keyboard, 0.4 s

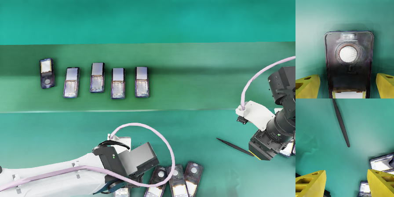R 301 642 197, 1 100 0, 70 0 72, 50. L -75 749 136, -1 98 18, 100 1 1, 66. Camera 763, 0 89 45, 100 0 0

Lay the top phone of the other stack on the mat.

L> r12
